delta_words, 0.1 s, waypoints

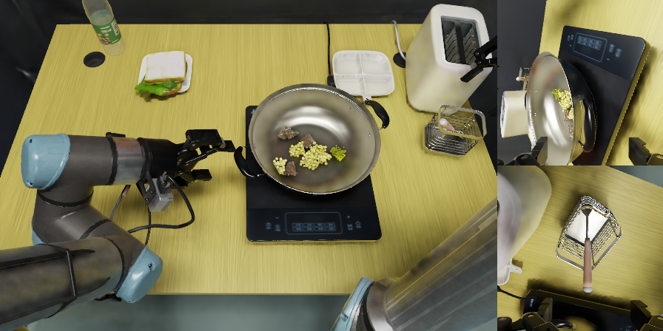R 456 559 451, -48 86 -15, 30 0 -95, 87. L -55 593 325, 75 58 32, -53 81 -23, 88. Camera 758, 0 88 47, 100 0 0

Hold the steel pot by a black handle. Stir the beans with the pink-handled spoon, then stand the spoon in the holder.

R up 2 tipaway 0 open 1 L right 0 tipaway 0
